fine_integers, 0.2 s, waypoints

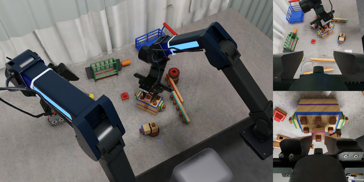R 373 -16 92, -25 44 -86, -86 -50 -1, 31. L 356 248 366, 18 -67 -72, -98 -5 -20, 65. Camera -169 354 1037, 51 -29 -81, -51 -86 -1
37334,-1576,9160,-24282,13905,6477,3074,35629,24812,36564,18225,-18721,9310,6534

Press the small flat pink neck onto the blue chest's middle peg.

37358,-1727,8879,-24362,13933,6452,24,35629,24821,36566,18242,-18726,9291,6646
